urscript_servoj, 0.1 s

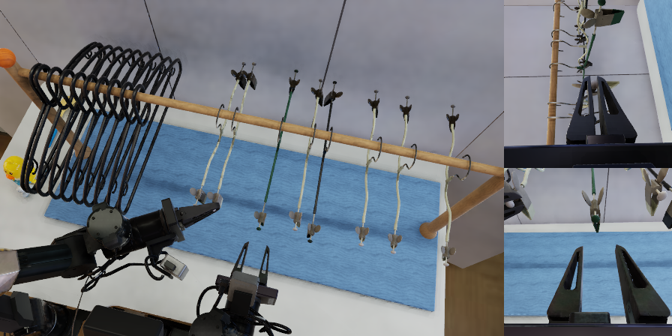R joints 74 78 -46 -8 -71 24, 218 -135 250, 99 0 -13, 0 -100 -1, 34. L joints -52 95 -55 -39 -5 90, 270 -38 280, 55 -83 -2, -1 2 -100, 8. Camera 51 -167 982, 41 10 -91, 24 -97 0
servoj([1.2854, 1.3646, -0.7986, -0.1347, -1.2404, 0.4218]) # right
rq_move(164) # right
servoj([-0.9134, 1.6540, -0.9529, -0.6742, -0.0833, 1.5703]) # left
rq_move(233) # left

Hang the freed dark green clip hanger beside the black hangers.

servoj([1.2863, 1.3653, -0.7987, -0.1347, -1.2417, 0.4218]) # right
servoj([-0.9103, 1.6461, -0.9406, -0.6890, -0.0926, 1.5709]) # left
rq_move(255) # left
